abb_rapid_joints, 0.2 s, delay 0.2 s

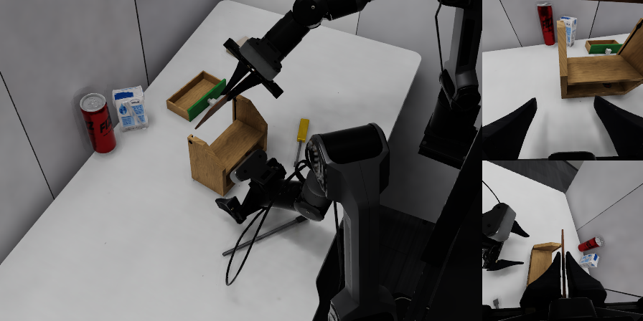R joints 32 101 -78 43 28 -93, 390 14 239, 44 67 -60, 87 -15 47, 4. L joints -49 111 -34 -46 -47 14, 334 87 60, 83 -17 -54, -19 -98 1, 98. Camera -14 731 1023, 30 -57 -77, -89 -46 0
T_ROB_R: MoveAbsJ [31.7,101.3,-78.3,42.9,28.2,-92.7], vmax, fine, tool0;
T_ROB_R: g_MoveTo 3.8;
T_ROB_L: MoveAbsJ [-48.6,111.5,-34.1,-46.5,-46.7,14.1], vmax, fine, tool0;
T_ROB_L: g_MoveTo 98.4;

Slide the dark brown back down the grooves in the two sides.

T_ROB_R: MoveAbsJ [32.1,102.7,-77.8,44.5,25.1,-96.3], vmax, fine, tool0;
T_ROB_R: g_MoveTo 0.0;
T_ROB_L: MoveAbsJ [-50.1,112.9,-34.8,-49.3,-50.6,14.1], vmax, fine, tool0;
T_ROB_L: g_MoveTo 99.4;
